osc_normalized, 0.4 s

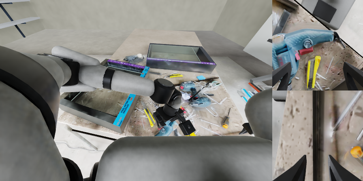R 228 -479 89, -1 27 -96, 100 4 0, 31. L 274 -82 149, -13 3 -99, -45 89 8, 75. Base. Camera 63 61 588, 70 -1 -71, -1 -100 0

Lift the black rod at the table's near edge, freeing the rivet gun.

[-0.024, -0.006, -0.116, 0.002, 0.008, -0.004, 0.32, -0.228, -0.531, -0.094, -0.075, 0.021, -0.196, -0.90, 0.000, 0.000, 0.000]
